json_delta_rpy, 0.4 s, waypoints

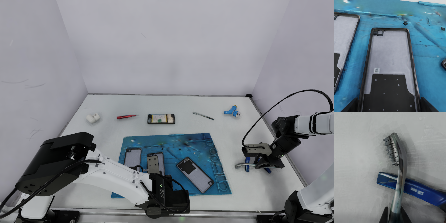R 225 -382 22, -3 35 -94, 100 -1 -3, 14. L 152 47 26, 77 5 -63, 12 -99 8, 73. Camera -168 5 656, 76 1 -65, 2 -100 1

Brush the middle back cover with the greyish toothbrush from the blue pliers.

{"right": {"position": {"x": 5.1, "y": -1.9, "z": -1.1}, "rotation": {"roll": -0.7, "pitch": -0.9, "yaw": -0.5}, "grip": 0.00}, "left": {"position": {"x": 2.9, "y": 12.4, "z": -11.8}, "rotation": {"roll": 5.4, "pitch": -3.3, "yaw": -1.4}, "grip": 0.66}}
